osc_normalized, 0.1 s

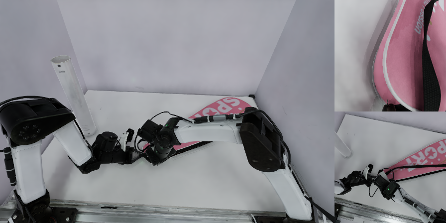R 238 46 43, 26 19 -95, -62 79 -1, 23. L 267 127 20, 44 -73 -53, -41 -68 61, 0. Camera -174 7 670, 75 1 -66, 3 -100 2

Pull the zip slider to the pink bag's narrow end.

[0.000, -0.003, -0.001, 0.000, 0.000, 0.000, 0.53, 0.000, 0.000, 0.000, 0.000, 0.000, 0.000, 1.00]
